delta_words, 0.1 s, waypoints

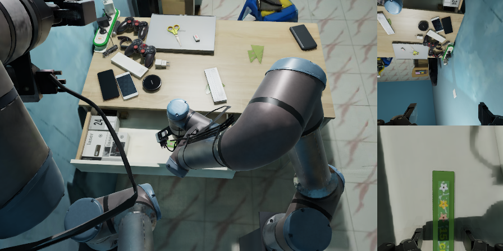R -51 1073 448, 0 100 -1, -23 -1 -97, 61. L -218 273 342, -15 56 81, -99 -12 -10, 87. Camera 997, -2 89 45, 100 2 0

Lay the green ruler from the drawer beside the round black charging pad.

R down 4 tipaway 0 open 1
